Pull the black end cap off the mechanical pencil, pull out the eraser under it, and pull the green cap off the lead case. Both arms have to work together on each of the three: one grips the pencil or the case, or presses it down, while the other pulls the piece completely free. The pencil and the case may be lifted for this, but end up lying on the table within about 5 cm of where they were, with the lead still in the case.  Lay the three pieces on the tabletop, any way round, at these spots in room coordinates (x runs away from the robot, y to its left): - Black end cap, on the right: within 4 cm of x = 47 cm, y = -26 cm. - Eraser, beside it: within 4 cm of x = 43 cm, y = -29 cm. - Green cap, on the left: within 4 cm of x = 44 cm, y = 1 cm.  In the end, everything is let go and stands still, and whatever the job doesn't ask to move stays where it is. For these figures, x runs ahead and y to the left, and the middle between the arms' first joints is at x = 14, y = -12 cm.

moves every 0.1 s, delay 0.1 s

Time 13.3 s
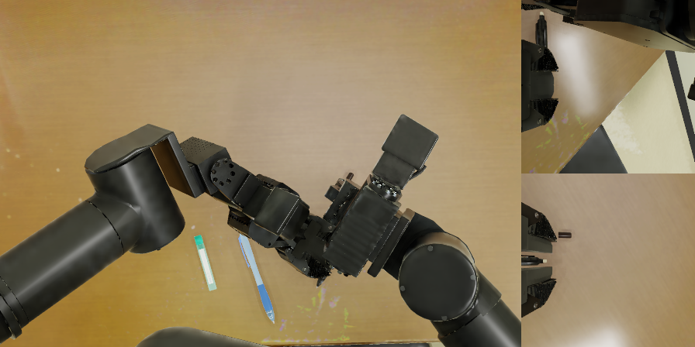C579 R537750287516595526585500448017e584677208 L527750266567563460448502415000e428672240

R500506499 L490511500500499504500
R500507498 L491511500500499503500
R499507498 L491511500500499503500
R499505499 L490511500500499504500
R499502499 L490511500500499504500
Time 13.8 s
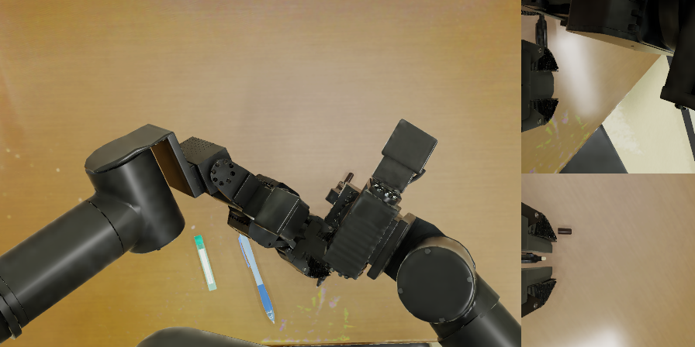C579 R537753287516595526585500448017e584677208 L526750266567563460448502415000e428672240

L491511500500499503500
L491511500500499503500
L490511500500499503500
L490511500500499504500
L491511500500499504500
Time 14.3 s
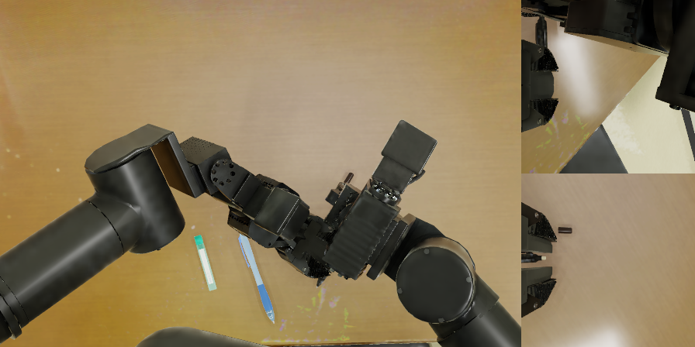C579 R537754286516595526585500448017e584677208 L526750266567563460447502415000e428672240

L491511500500499503500
L490511500500499503500
L490511500500499503500
R499499500500500500493 L491511500500499504500
R498498501500500500493 L491511500499499504500
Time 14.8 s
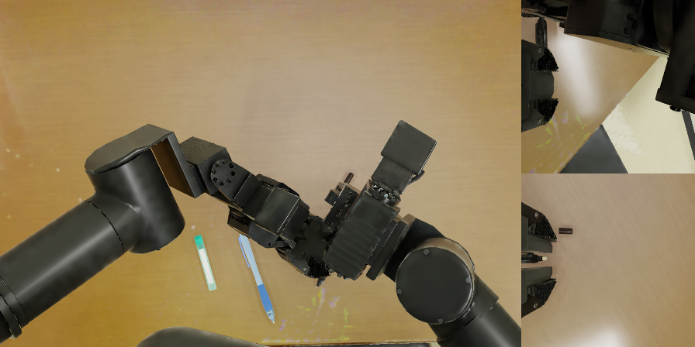C579 R537754286516595526585500448016e584677208 L526750266567563460447502415000e428672240

R498499501500500500485 L490511500500499503500
R499499501500500500488 L490511500500499503500
R500499501500500499494 L491511500500499503500
L491511500500499504500
L491511500500499504500
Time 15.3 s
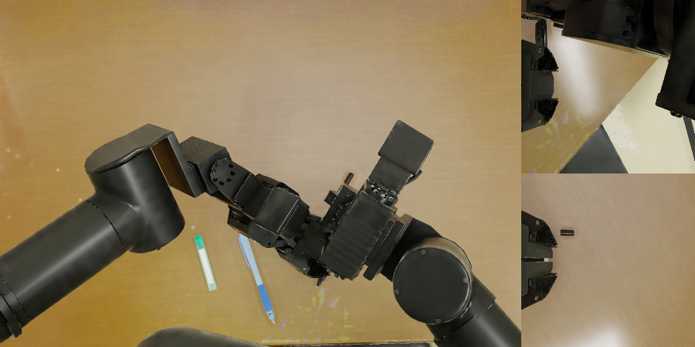C579 R537753286516595526585500448004e583678208 L526750266567563460447502415000e428672240

L491511500500499503500
L491511500500499503500
L491511500500499503500
L491511500500499504500
L491511500500499504500
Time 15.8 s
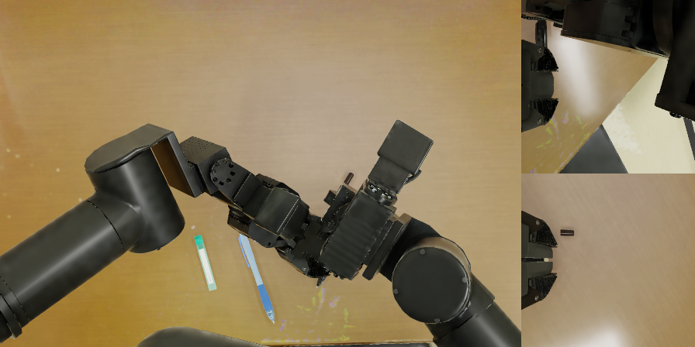C579 R537753286516595526585500448004e583678208 L526750266567563460447502415000e428672240

L491511500500499503500
L491511499500499503500
L491511500500499504500
L491511500499499504500
L491511499500499503500
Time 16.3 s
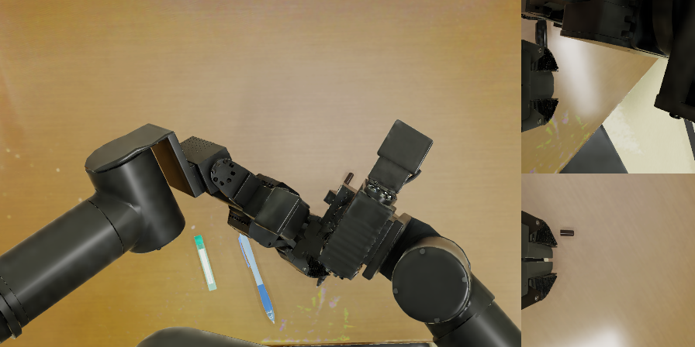C579 R536753286516595526585500448004e583678208 L526750266567563460447502415000e428672240

R500500500500500501514 L491511499500499503500
R500500500500500501508 L490511499500499503500
R501500500500500500505 L490511499500499503500
R502501500 L491511499500499503500
R502501500500500500489 L491511499500499504500
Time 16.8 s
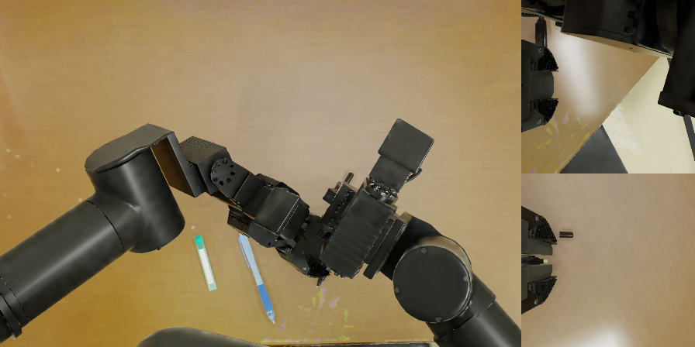C579 R536753287516595526585500448011e583678208 L526750267567563460448502415000e428672240

R502501499500500500489 L490511499500499504500
R501501499500500500494 L490511499500499503500
R500501499 L491511499499499503500
L491511499499499503500
L490511499500499504500
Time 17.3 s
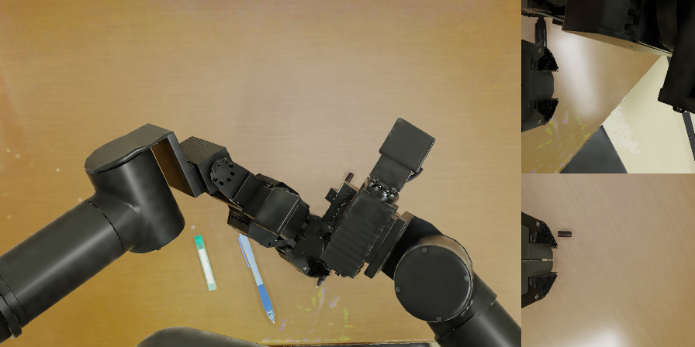C579 R537753287516595526585500448002e584678208 L526750267567563460448502415000e428672240

L490511499500499504500
L491511499500499503500
L491511499500499503500
L490511499500499503500
L490511499499499503500
